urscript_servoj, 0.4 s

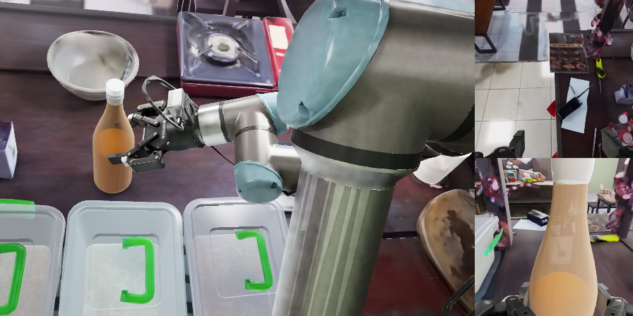R joints 83 -52 120 -161 -28 93, 553 -21 129, 13 88 -46, 99 -14 1, 76. L joints 108 -113 107 -111 -98 -163, 380 555 510, 46 0 -89, -1 -100 0, 88. Camera -1 -2 860, 56 -27 -79, -16 -96 22
servoj([1.4537, -0.9137, 2.0999, -2.8142, -0.4855, 1.6259]) # right
rq_move(34) # right
servoj([1.8873, -1.9715, 1.8714, -1.9306, -1.7186, -2.8458]) # left
rq_move(0) # left

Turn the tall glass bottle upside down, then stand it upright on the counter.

servoj([1.4492, -1.0889, 2.1191, -2.7051, -0.5496, 1.5946]) # right
rq_move(151) # right
